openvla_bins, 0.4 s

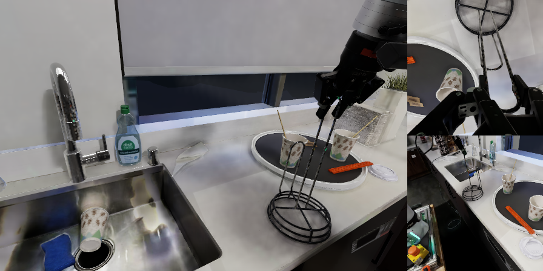R 281 -50 471, -10 73 67, -99 2 -17, 38. Camera 446, 6 -91 -41

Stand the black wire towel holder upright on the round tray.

128 122 125 128 128 128 1
